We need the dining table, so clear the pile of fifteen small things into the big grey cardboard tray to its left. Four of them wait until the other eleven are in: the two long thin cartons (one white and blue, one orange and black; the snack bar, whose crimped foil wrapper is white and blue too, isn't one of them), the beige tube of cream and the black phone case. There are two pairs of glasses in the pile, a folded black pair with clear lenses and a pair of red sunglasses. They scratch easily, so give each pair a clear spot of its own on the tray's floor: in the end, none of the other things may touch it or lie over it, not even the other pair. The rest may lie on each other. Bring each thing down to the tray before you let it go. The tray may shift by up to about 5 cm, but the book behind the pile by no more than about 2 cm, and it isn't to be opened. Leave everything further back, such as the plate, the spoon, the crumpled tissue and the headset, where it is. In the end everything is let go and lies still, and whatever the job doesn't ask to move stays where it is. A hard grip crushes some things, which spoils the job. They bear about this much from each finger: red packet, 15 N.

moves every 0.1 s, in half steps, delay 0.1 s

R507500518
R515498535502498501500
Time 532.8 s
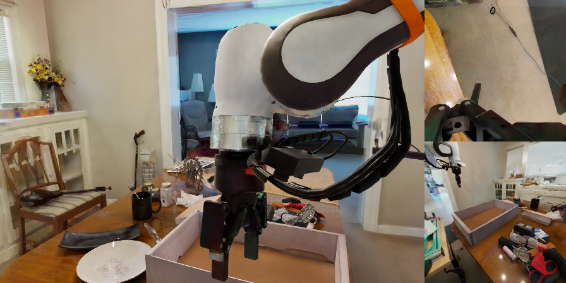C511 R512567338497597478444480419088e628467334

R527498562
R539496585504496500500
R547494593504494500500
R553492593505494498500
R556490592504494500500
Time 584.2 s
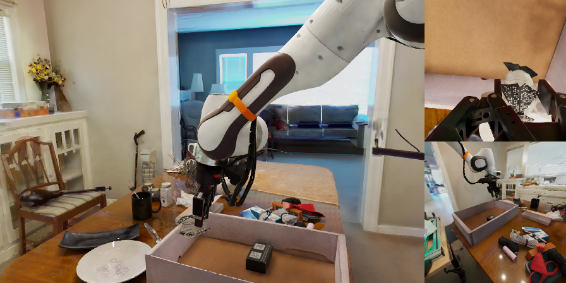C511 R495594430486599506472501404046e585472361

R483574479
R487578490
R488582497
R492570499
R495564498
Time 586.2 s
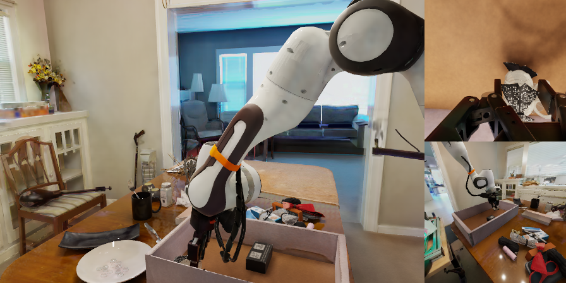C511 R492622427485599506470501405049e569482368

R506502496499498502510
R506500496
R504498495
R503496497
R502496496
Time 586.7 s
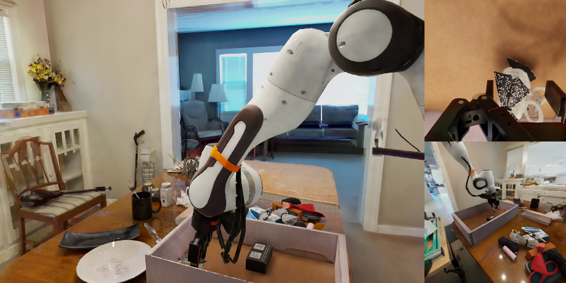C511 R493623427484599505471500404062e569482369

R501494498
R501494498
R501494498
R501494498
R501496498
R503496499
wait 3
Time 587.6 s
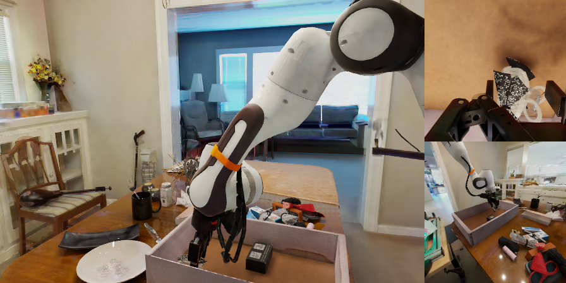C511 R493623426484599505471500404062e570482368

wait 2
R504478500
R508454497
R514418497
R521390496
R535366504
R547352512
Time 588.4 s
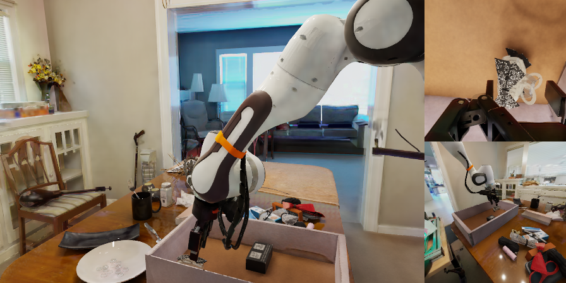C511 R493613427482598505472500404062e575478366

R567386527502502495500
R581426540504502491500
R590466548505500489500
R573492538504500491500
R570502544504498491500
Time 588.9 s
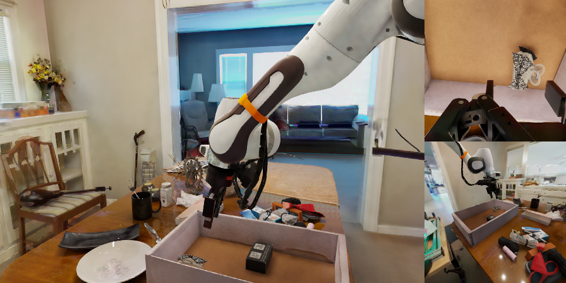C511 R503594433483598507471502404062e589470360

R570504548504496491500
R576502560507496490500
R564500552506496492500
R568498554506496492500
R570498555505494493500
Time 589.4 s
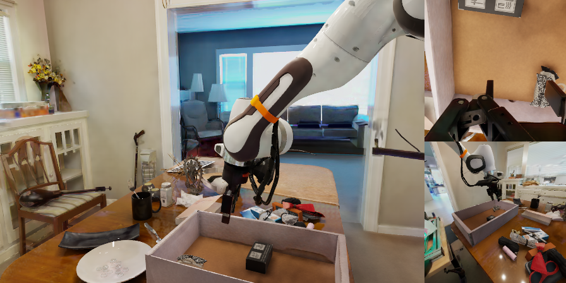C511 R516595442487599510472506404062e592470361

R576498560506494492500
R564498552505496493500
R566498553505496493500
R567498556508496492500
R575498563508494492500
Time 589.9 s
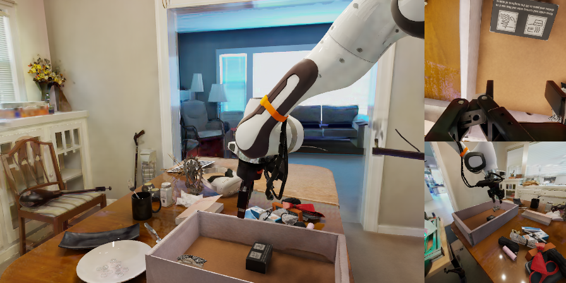C511 R528595452489599512474509404062e594470363

R564498554508496492500
R565498557507494494500
R566498559508494492500
R573500567510494493500
R561500560509496495500
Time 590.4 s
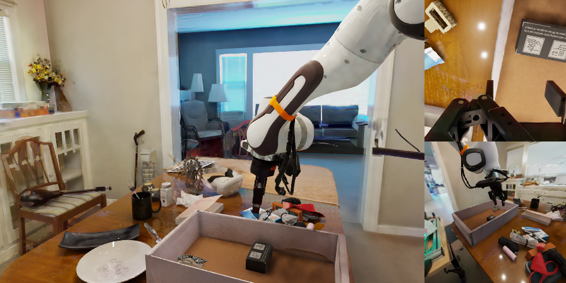C511 R540595460492599514476511404062e596469364

R561500564510496493500
R564502568510496493500
R569504576510494493500
R559506570510496493500
R561508575510496493500
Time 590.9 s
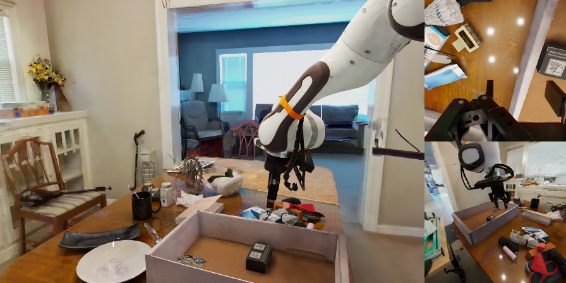C511 R552595468493598517478515404062e598470365

R559508579510496493500
R565508585510494491500
R553508578508496492500
R556512581508496492500
R557514584508496492500
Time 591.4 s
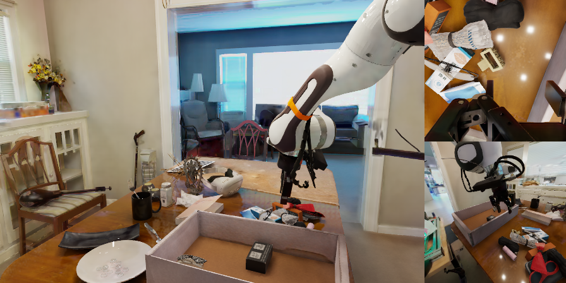C511 R564595477495598520480519404062e598470368

R565518590510496493500
R555516579509498495500
R559522580507498494500
R560524583508496492500
R566528588510496493500
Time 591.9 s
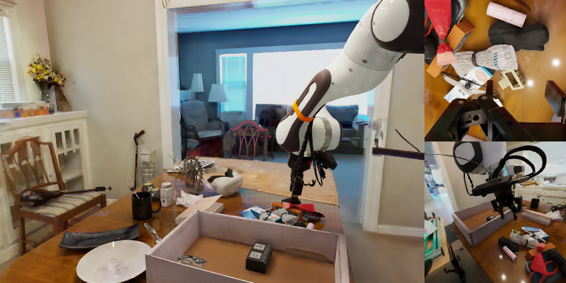C511 R576597486497597523482522404062e598472373

R555526579508496492500
R557530580508496492500
R556532581508496492500
R562534588510496493500
R551530577509496495500
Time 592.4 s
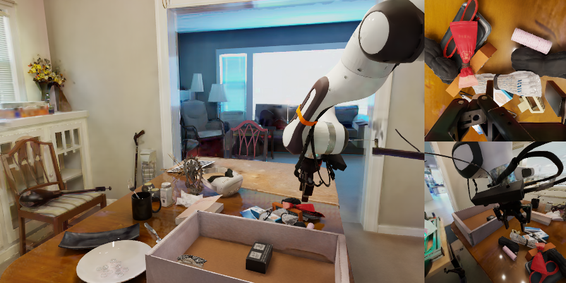C511 R588600495499596526484526405062e597476380

R550532576507496494500
R545530572506496496500
R541528570506496496500
R536526566506496496500
R530524561506496496500
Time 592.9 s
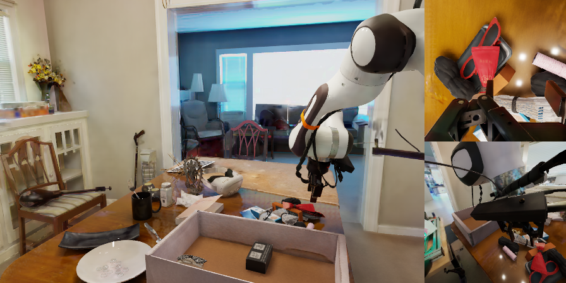C511 R598604503500596529486529405062e597479386

R519520552506496496500
R514520548505498498500
R511518544
R512516542505498498500
R512516542505498498500
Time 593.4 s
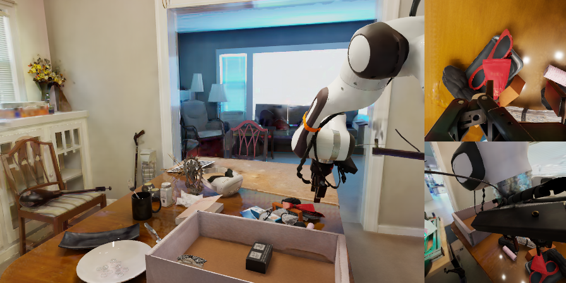C511 R602606507501595530487530405062e598482390

R513516541503498497500
R513518541
R509516539
R504514535
R500514530
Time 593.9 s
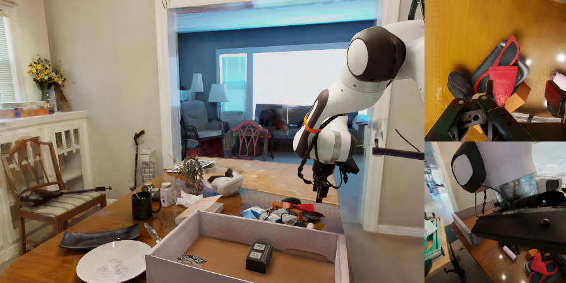C511 R605607509502595531488531406062e599483392

R497512527
R498512525
R498512525
R498510523
R499510517
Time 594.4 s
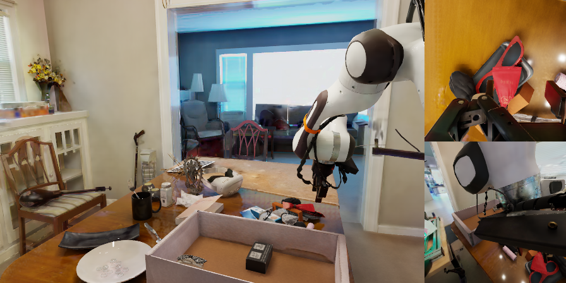C511 R605607511502595531488531406062e598484393

R500506511
R500502504
hold
R501494498
R500494496
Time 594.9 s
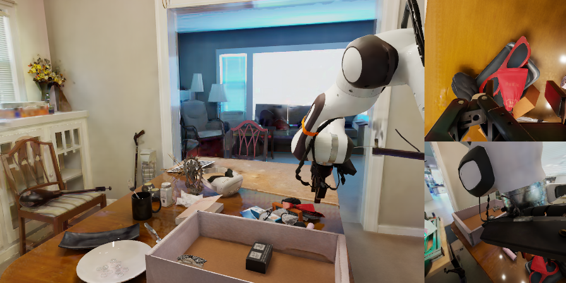C511 R605609513502595532488532406062e598486395

R500496496
R500496496
R500496496
R501496494
R501496494
R499496493
R499496493
R499498493
R499498493
R499500493
R501500494
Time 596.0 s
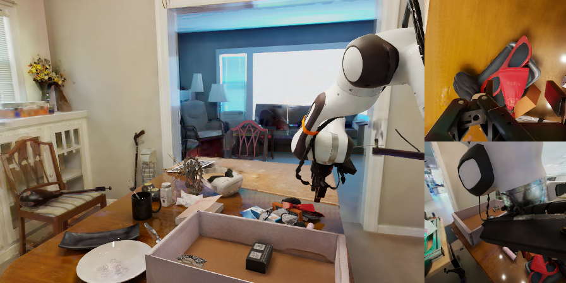C511 R605608513502595532488532406062e598486395

R500502496
hold
hold
hold
hold
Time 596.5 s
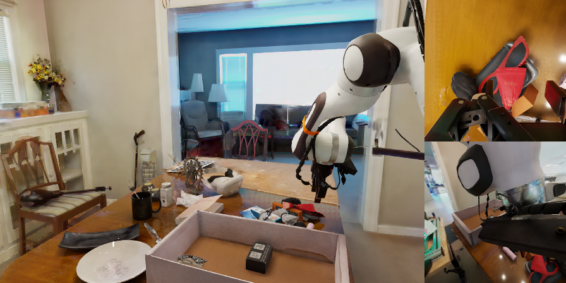C511 R605608513502595532488531406062e598485395

hold
R500516515503498499500
R500532526
R500550530
R503562534
R504556535
R505552539
